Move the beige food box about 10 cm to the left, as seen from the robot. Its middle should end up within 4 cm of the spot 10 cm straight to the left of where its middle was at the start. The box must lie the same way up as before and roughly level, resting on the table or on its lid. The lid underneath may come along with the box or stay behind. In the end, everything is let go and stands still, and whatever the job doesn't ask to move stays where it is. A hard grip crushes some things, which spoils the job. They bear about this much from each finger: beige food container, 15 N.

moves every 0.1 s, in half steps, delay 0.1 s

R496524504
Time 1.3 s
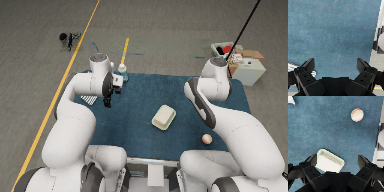C557 R575707369500600499494499400085e571622252 L450706376498600499497499400085e446622258

R491548509500502500500
R487578513500504500500
R481600515498506500500
R479606516496508500500
R475610516496508500500
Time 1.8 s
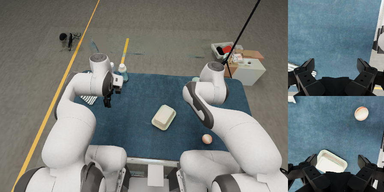C557 R575716371500600501493501400085e571621256 L450706376498600499497499400085e446622258

R473610518496508500500
R473604518496508500500
R473604516494508500500
R473606516494508500500
R473602516496508502500
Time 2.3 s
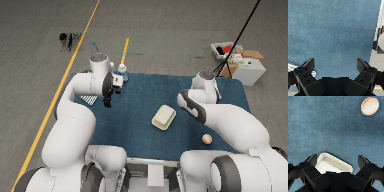C557 R572733375501600502489502401085e571617268 L450706376498600499497499400085e446622258

R473606516496508502500
R473610516496510502500
R475606514496510500500
R475604514494508500500
R475598512494506500500
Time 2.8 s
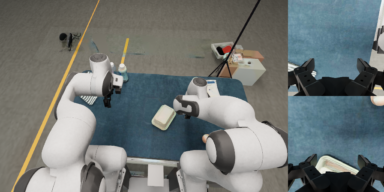C557 R569750378500600502486502401085e571614285 L450706376498600499497499400085e446622258

R477588512496506500500
R481576513496506500500
R485558511
R487548511
R489540513
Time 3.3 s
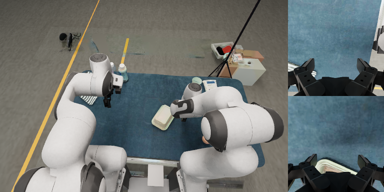C557 R566761379500600501483501401085e571615299 L450706376498600499497499400085e446622258

R489538511
R489536509
R491536509
R491536509
R491536509
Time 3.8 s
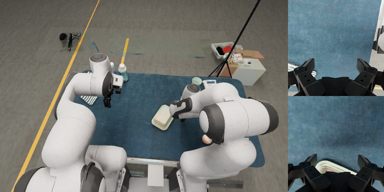C557 R565765380500600501483501401085e571616305 L450706376498600499497499400085e446622258

R490532507
R492526505
R492522505
R492518505
R492516505
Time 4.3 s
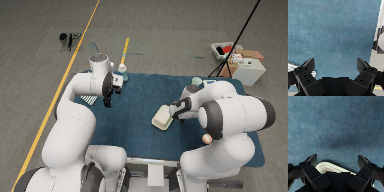C557 R565767381500600501483501401085e571617308 L450706376498600499497499400085e446622258

R492516505
R494516502
R494514502
R496512502
R498510502
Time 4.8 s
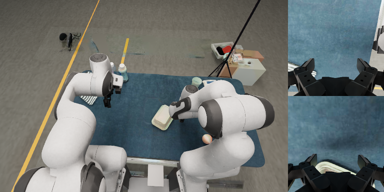C557 R564768381500600501483501401085e570617309 L450706376498600499497499400085e446622258

R498510502
R498510502
R498510502
R498510502
R498510502
R498510502
R500508502
R502504502
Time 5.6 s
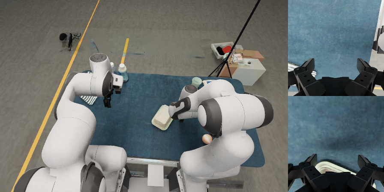C557 R564769381500600500483500401085e570617310 L450706376498600499497499400085e446622258

hold
R504500500
R504498500
R504498500
R504498500
R504498500
R504498500
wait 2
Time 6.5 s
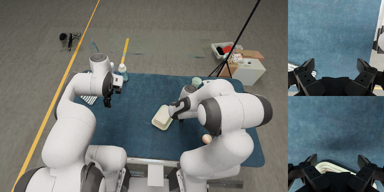C557 R564769381500600500483500402085e570618311 L450706376498600499497499400085e446622258

hold
hold
hold
R482506501
R462514503
R436518507
